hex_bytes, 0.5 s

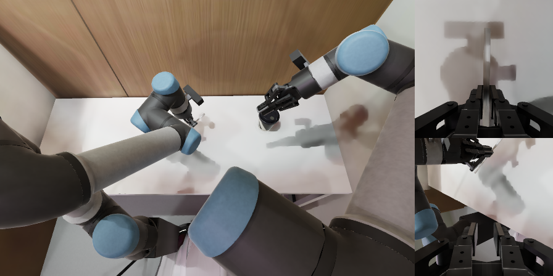R 164 527 362, -70 71 -12, 70 71 12, 20. L -88 768 458, 19 98 9, 63 -5 -78, 9. Camera 869, -2 89 45, 100 2 0

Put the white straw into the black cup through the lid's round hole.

800800800800800800C1FA37C7B4C96DAB4BAD7E61
